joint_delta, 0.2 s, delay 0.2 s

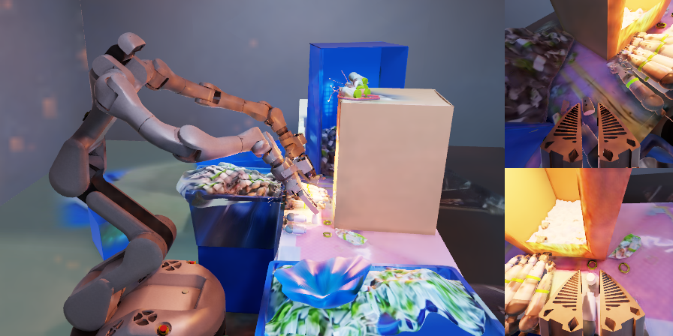R joints 4 -17 -67 -70 94 -34 -51, 707 -1 66, 60 10 -79, 10 -99 -5, 42. L joints 5 53 53 -55 -26 21 -38, 697 427 36, 56 -21 -80, -61 -76 -22, 40. Camera 637 -1707 850, -10 93 -34, 99 10 0

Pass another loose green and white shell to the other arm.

R514465534476548463521502 L491479505541508474493500
